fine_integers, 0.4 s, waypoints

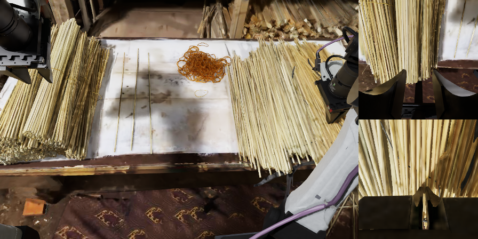R 308 -500 51, 17 -19 -97, -1 -98 19, 4. L 328 226 215, 44 0 -90, -1 -100 -1, 40. Camera -75 -4 571, 61 -11 -79, -10 -99 6
30779,-50036,5067,29406,105,2500,363,32828,22552,21534,-30561,100,-7053,3951

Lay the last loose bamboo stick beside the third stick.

30672,-48585,8365,29639,244,2151,0,32824,22554,21549,-30554,139,-7115,4050
